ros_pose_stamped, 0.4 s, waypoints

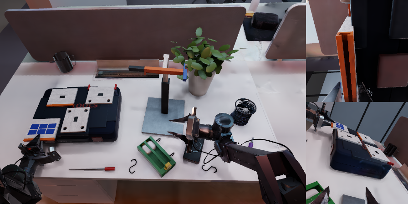R 389 -33 166, 15 99 -1, 90 -13 42, 36. L 357 507 95, 100 9 -4, -4 0 -100, 11. Camera 4 -4 815, 61 6 -79, 5 -100 -3
right_pose: {position: {x: 0.3893, y: -0.0327, z: 0.1655}, orientation: {x: -0.426, y: -0.569, z: -0.620, w: 0.333}}
right_gripper: {position: 0.0355}
left_pose: {position: {x: 0.3565, y: 0.5067, z: 0.0948}, orientation: {x: -0.530, y: 0.489, z: -0.467, w: 0.512}}
left_gripper: {position: 0.0112}

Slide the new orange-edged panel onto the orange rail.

right_pose: {position: {x: 0.3848, y: -0.0258, z: 0.1741}, orientation: {x: -0.426, y: -0.561, z: -0.639, w: 0.309}}
right_gripper: {position: 0.0358}
left_pose: {position: {x: 0.3433, y: 0.4987, z: 0.1258}, orientation: {x: -0.545, y: 0.479, z: -0.475, w: 0.497}}
left_gripper: {position: 0.0000}
